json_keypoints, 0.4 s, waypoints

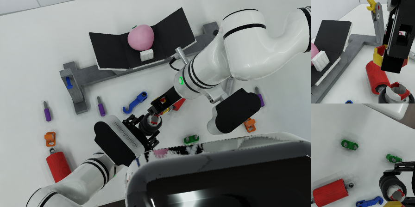R 302 -14 168, 17 29 -94, -41 89 20, 36. L 290 24 77, 51 -58 -63, -84 -51 -21, 43. Camera 16 71 922, 36 -9 -93, -24 -97 0
{"right": {"points": [281.7, -49.1, 281.6, 313.3, -39.1, 163.0, 290.3, 10.3, 174.0]}, "left": {"points": [228.1, 93.7, 152.4, 263.4, 8.0, 70.0, 315.8, 39.6, 83.3]}}

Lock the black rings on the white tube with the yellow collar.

{"right": {"points": [280.9, -39.8, 282.7, 305.4, -12.5, 168.0, 297.9, 5.5, 172.5]}, "left": {"points": [227.9, 93.8, 152.1, 281.0, 19.0, 74.2, 297.8, 29.1, 78.4]}}
